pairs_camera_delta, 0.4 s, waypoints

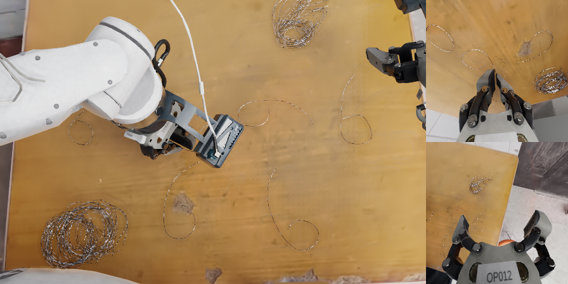R 259 -137 734, -11 -50 86, 94 -34 -8, 126. L -54 5 878, 28 38 88, -50 85 -20, 1. Camera 851, -19 -34 -92

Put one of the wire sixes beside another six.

L: position x=-13 y=+32 z=-3 rotation rx=+7.2 ry=+12.6 rz=+35.8 grip=-1
